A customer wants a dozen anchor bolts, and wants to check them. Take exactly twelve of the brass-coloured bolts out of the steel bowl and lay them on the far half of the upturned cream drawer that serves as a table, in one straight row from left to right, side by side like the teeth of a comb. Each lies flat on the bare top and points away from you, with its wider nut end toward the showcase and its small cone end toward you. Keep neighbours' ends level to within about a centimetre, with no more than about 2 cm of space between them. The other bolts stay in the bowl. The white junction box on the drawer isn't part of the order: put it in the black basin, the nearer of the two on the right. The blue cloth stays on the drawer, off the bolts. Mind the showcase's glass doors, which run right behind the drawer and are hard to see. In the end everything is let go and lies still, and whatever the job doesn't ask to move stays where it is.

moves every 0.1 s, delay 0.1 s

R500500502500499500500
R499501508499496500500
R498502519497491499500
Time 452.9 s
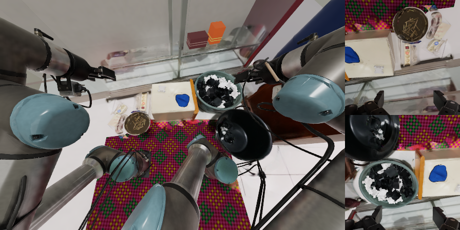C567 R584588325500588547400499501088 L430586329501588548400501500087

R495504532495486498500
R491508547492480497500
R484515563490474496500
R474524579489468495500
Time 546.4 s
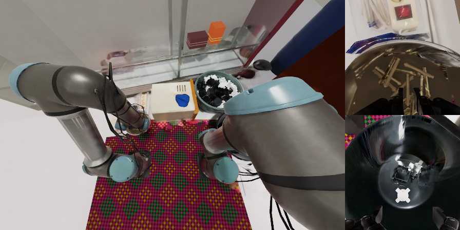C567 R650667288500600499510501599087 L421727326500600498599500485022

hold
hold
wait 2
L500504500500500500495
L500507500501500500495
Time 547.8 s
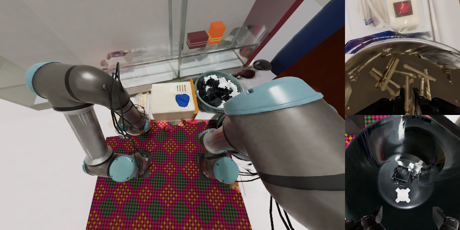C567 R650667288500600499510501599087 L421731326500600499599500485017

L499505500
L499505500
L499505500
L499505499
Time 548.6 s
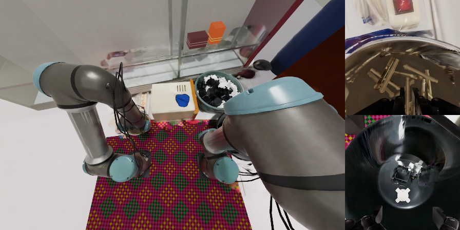C567 R650667288500600499510501599087 L421734326500600499599500485013

L500500500500500500490
L500500500500500500493
L500495500500500500493
L500490500500500500493
L500476500
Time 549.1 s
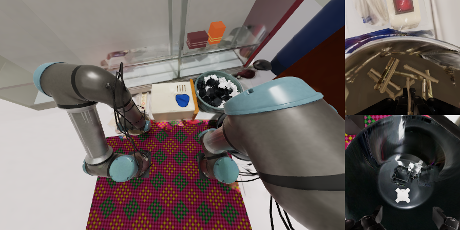C567 R650667288500600499510501599087 L421734326500600499599500485007

L500463500
L500447500500508500493
L500435500500517500493
L503427500500524500493
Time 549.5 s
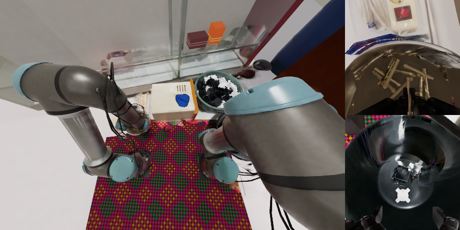C567 R650667288500600499510501599087 L421726326500600499599500483007

L505423501501529500493
L508421501501532500493
L510420502501534500493
L511419503502534500493
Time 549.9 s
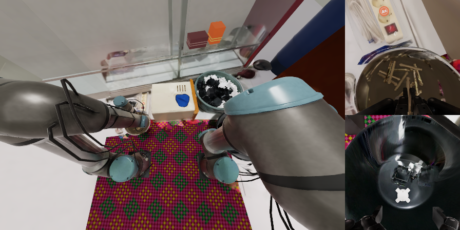C567 R650667288500600499510501599087 L422708327500600499593500462007

L512419504502535500493
L512418504502535500493
L512418504501535500493
L511426503501535500493
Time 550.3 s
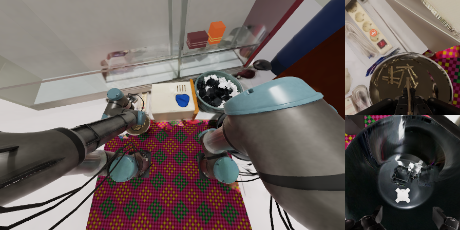C567 R650667288500600499510501599087 L425689328500600500578500437007

L510433502501535500493
L508448501501530500493
L506461501501526500493
L504475500501518500493
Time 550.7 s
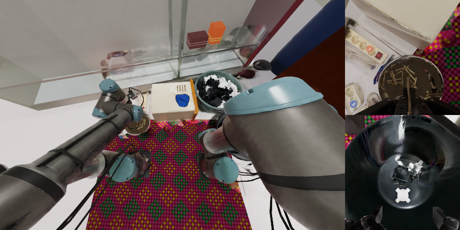C567 R650667288500600499510501599087 L427673329500600501557501418007

L503485500501511500493
L502491500501506500493
L501495500
L501497500
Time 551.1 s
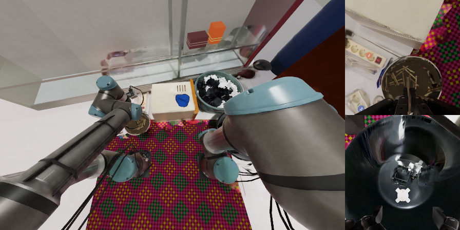C567 R650667288500600499510501599087 L428669329500600502547501412007

L500498499
hold
hold
L501500501499501500493
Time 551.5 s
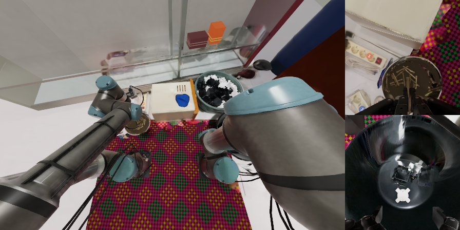C567 R650667288500600499510501599087 L428668329501600502547502412007

L504500506499504500493
L509498513499509500493
L515497523500515500493
L522496532500522500493
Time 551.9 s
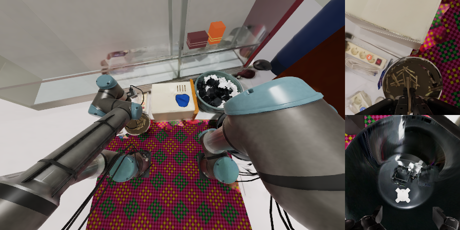C567 R650667288500600499510501599087 L429668330500600502544501410007

L529496541500528500493
L537496549500535500493
L544497556499540500493
L551499562499545500493
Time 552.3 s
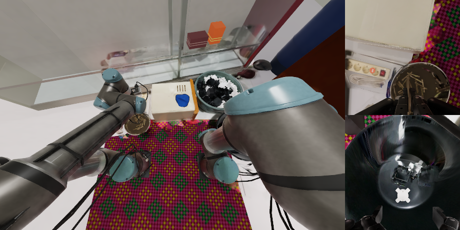C567 R650667288500600499510501599087 L435666339501600502523502403007

L558501566499548500493
L565504568499552500493
L570508569500554500493
L576511568500556500493
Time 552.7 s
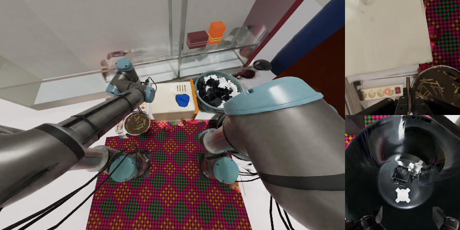C567 R650667288500600499510501599087 L448666354501600501484501401007

L580515566500557500493
L583519563500557499493
L585522559500557499493
L585525555500555499493
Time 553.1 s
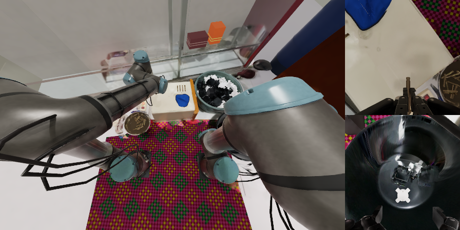C567 R650667288500600499510501599087 L467669370502600500440501420007

L584527550500553499493
L581529544500551500493
L576529538500547500493
L571529532500543500493
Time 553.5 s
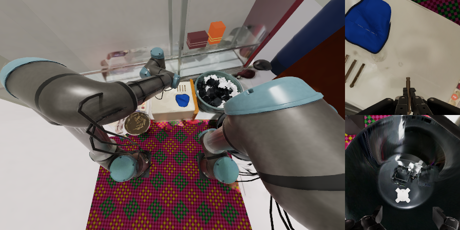C567 R650667288500600499510501599087 L487674383502600500411502454007

L563527526500538499493
L554524521499532499493
L543521516499526499493
L531516511499519500493
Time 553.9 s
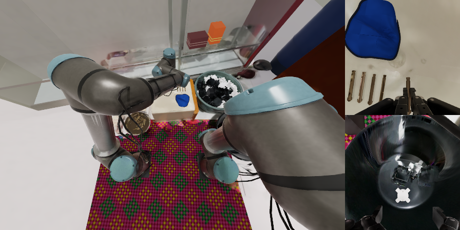C567 R650667288500600499510501599087 L503680390502600499401502485007

L520511506500512500493
L512508503500507500493
L506505502500503500493
L503504501
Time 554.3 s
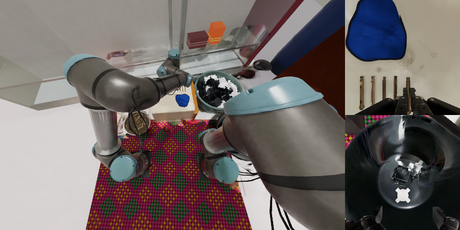C567 R650667288500600499510501599087 L509683391502600498400502498007

L501503501
L500502501
L500502501
hold
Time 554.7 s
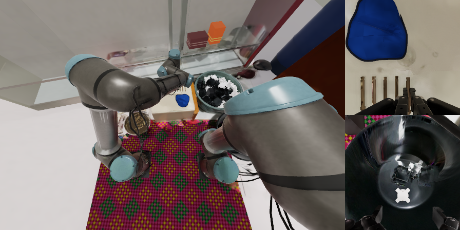C567 R650667288500600499510501599087 L509684392502600498400502498007

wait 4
L500501500
L500503500
L500505500
L500506499
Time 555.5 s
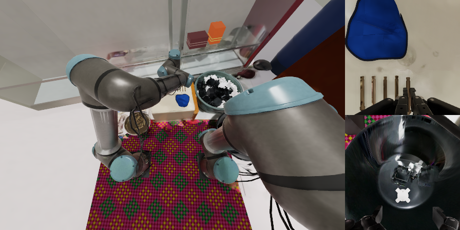C567 R650667288500600499510501599087 L509684392502600498400502498007

L500506499
L499506499
L500505499
L500504499
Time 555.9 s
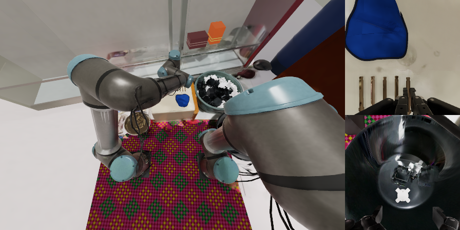C567 R650667288500600499510501599087 L509685392502600498400502498007

L500503499500500500514
L500502499
hold
hold
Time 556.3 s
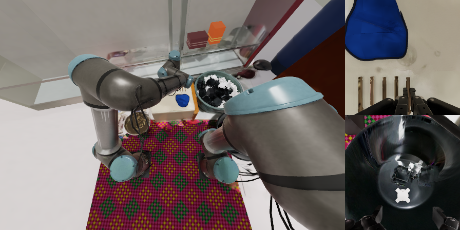C567 R650667288500600499510501599087 L509686392502600498400502498009

L500497499
L500494500500500500490
L499483500500492501504
L497472500501484502500
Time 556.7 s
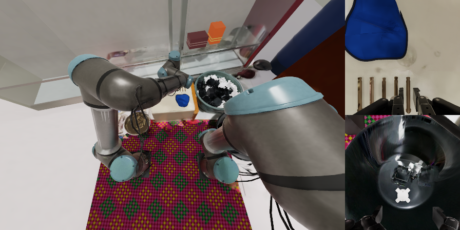C567 R650667288500600499510501599087 L509686392502600498400502498020

L489455501501476502500
L481443502502471503507
L471436502502473502505
L462433502501476502500
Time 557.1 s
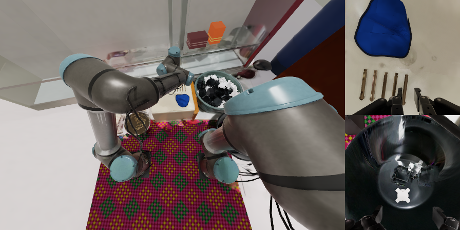C567 R650667288500600499510501599087 L507677392501600499402500481024

L461438501501484501500
L462444501501490501500
L470456501501494500500
L477466501
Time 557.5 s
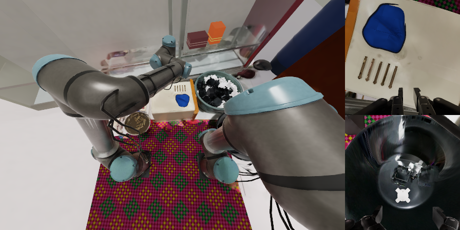C567 R650667288500600499510501599087 L498663392499600500406499466022

L485478501
L491486501
L495491501
L498494501
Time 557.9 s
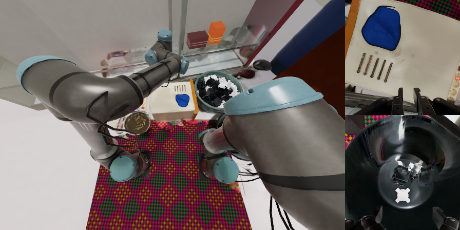C567 R650667288500600499510501599087 L494657392500600500407500464022

L499496500
L500497500
L500498500
hold
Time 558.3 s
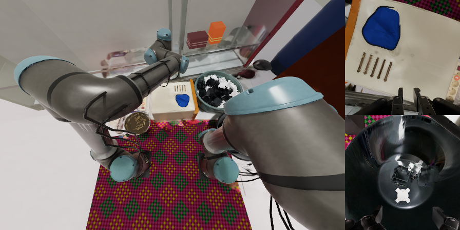C567 R650667288500600499510501599087 L493656392500600500407500464022

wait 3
L496502499499499500500
L486507497499494500500
L469515494499486500500
L449524488500477500500
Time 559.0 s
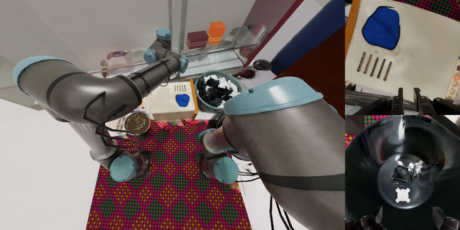C567 R650667288500600499510501599087 L492656392500600500407500463022

L429533480500467500500
L411541470500459500500
L396548459500451500500
L385553446500445500500
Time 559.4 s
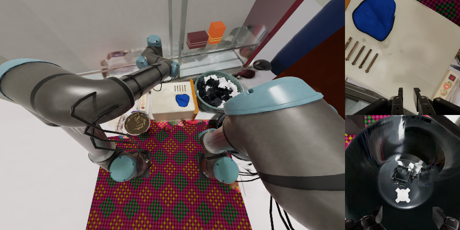C567 R650667288500600499510501599087 L477663388500600500419500441022

L409542454500456500500
L405544443500452500500
L403545431500449500500
L424536443500459500500
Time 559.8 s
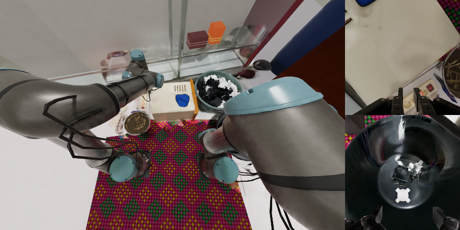C567 R650667288500600499510501599087 L453675376500600500449500414022

L419539429500454500500
L418540418500450500500
L415542403500445500500
L434533420500456500500
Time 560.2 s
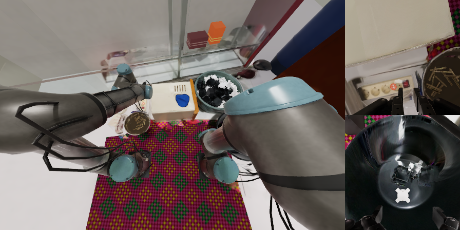C567 R650667288500600499510501599087 L432684360500600500486500401022

L438532415500456500500
L445530413500457500500
L449529410499457500500
L456526413499459500500
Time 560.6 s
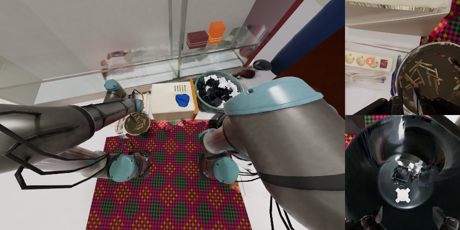C567 R650667288500600499510501599087 L416692339500600500524500403022

L465521424499464500500
L475516442500473500500
L485510461500482500500
L491506477500490500500
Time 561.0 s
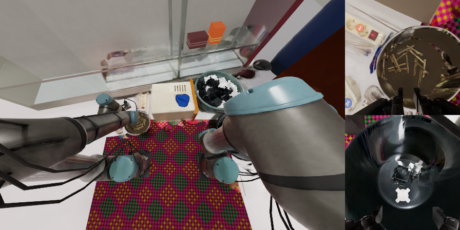C567 R650667288500600499510501599087 L407697321500600499552499415022

L496503488500495500500
L498502494
L499501497
L499501498
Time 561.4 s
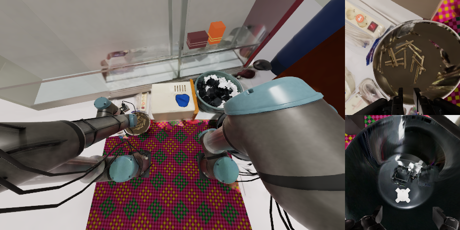C567 R650667288500600499510501599087 L405698317500600500557499418022

hold
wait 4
L501502501500499500500
L504508502500496500500
L507517503501491500500
